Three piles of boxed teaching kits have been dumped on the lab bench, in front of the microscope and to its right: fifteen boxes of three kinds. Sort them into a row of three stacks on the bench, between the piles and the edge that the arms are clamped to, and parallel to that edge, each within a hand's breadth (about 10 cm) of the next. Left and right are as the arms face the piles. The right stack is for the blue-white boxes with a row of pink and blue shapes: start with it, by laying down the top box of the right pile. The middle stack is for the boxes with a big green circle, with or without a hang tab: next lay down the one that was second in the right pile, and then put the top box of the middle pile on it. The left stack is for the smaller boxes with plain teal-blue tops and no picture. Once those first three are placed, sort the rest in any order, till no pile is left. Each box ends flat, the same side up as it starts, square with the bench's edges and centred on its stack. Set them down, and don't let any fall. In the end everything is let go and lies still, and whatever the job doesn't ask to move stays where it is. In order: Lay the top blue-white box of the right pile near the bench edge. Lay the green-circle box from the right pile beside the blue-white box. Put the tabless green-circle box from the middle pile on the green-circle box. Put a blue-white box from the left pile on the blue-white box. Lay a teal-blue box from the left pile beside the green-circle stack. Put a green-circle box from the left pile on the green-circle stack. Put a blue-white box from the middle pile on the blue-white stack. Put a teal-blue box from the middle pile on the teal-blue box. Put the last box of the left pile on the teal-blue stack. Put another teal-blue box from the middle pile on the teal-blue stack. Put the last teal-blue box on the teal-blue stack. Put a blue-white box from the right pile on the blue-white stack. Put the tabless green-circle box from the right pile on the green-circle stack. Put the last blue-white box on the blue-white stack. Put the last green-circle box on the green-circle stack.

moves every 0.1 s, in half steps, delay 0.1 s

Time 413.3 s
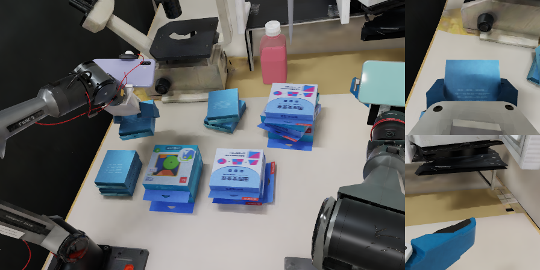C548 R574652397538529588592499460128 L421664412499582558600501501083

L407520361500534500490
L442554407503526500490
L477574453504518498490
L502546494508510496490
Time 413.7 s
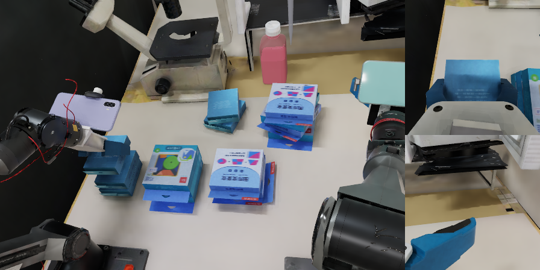C548 R574652397538529588592499460128 L405672390507583555599501484083

L507510511508506496490
L507488513508502496490
L507486511507502498490
L507486511507500498490
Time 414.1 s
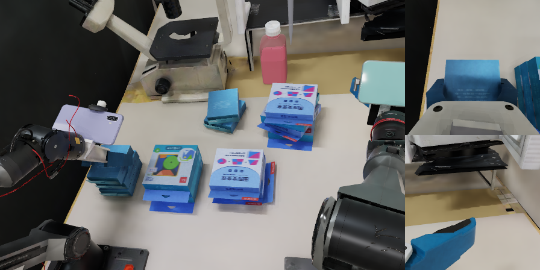C548 R574652397538529588592499460128 L405675390509583555598501483083

L507488511505500497490
L505490509
L503492505
L503494503
